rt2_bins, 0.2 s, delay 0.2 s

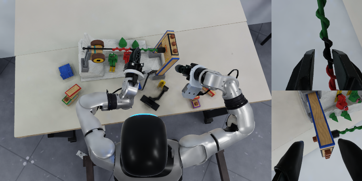R 307 -154 201, 52 37 -77, 7 88 47, 47. L 396 17 193, 98 -19 0, 9 45 -89, 24. Camera -32 36 1013, 31 -1 -95, -4 -100 0

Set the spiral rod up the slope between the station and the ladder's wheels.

0 113 123 125 147 137 110 104 115 130 127 130 130 128 177
